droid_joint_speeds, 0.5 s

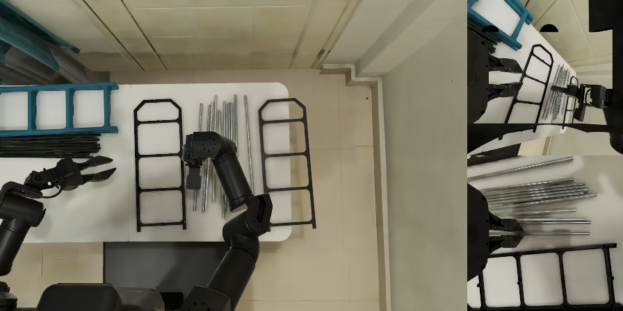R joints -43 -26 47 -58 64 -63 69, 438 -172 15, 1 1 -100, 6 100 1, 8. L joints 1 40 -14 -117 1 39 -55, 397 123 130, 27 -65 -71, -92 -38 0, 26. Camera 319 -307 1434, 9 0 -100, -1 -100 0

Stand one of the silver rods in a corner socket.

[0.23, -0.25, -0.22, -0.92, -0.12, 0.18, 0.25, 1.00, 0.00, 0.00, 0.00, 0.00, 0.00, 0.00, 0.00, 0.75]
